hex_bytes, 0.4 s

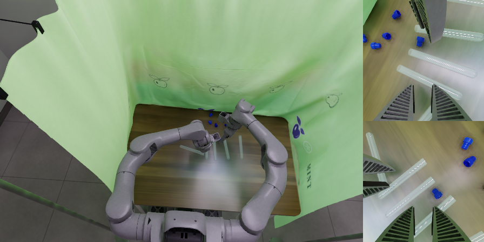R 258 1258 638, -18 98 -6, 61 16 77, 34. L 146 1276 611, 15 93 34, 36 27 -89, 34. Camera 1334, 0 85 53, 100 0 0

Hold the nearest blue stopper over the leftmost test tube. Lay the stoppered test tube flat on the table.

85E8A884076F63E585B266F28397F26D06A4B20B3B
